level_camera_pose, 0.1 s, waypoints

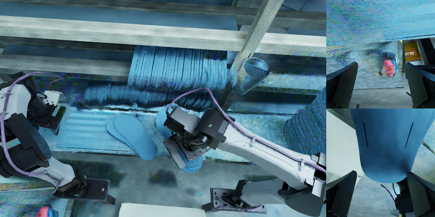R 110 669 196, -11 98 15, 84 1 54, 85. L -452 744 325, -4 100 3, 97 5 -22, 80. Camera 858, 2 87 50, 100 -3 0
R528667299489598515584501554085 L387686331496600503597505478080

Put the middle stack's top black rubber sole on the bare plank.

R528669300490598515584501554086 L391685329498600504599502483080
